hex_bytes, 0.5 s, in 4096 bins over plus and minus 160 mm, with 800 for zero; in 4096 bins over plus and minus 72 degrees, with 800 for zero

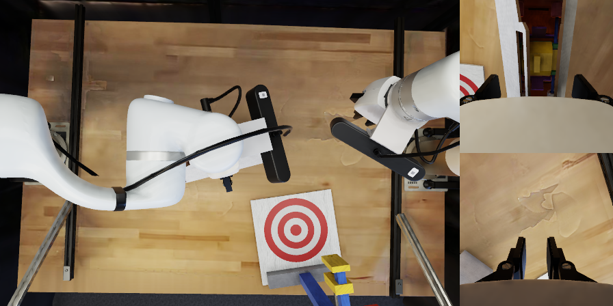R 300 659 101, 0 100 0, 86 0 -50, 23. L -21 669 24, 0 100 0, -25 0 97, 88. Camera 860, 0 100 3, 100 0 0

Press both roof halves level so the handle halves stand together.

800800800800800800C1B8048008738027FD8018C5
